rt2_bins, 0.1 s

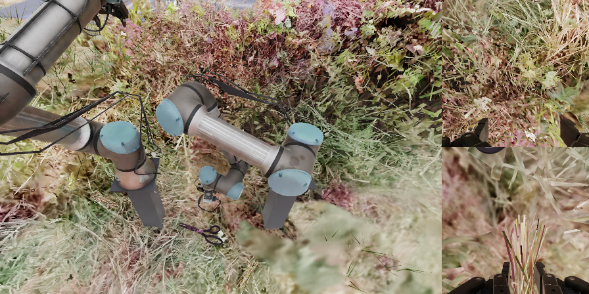R 115 13 361, 34 -5 -94, 17 99 1, 34. L 371 374 1103, 50 1 -87, -1 100 0, 88. Camera -562 2 1429, 68 -3 -73, -3 -100 2

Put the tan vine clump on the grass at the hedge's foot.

0 128 128 124 128 128 128 254 128 128 128 128 128 128 0
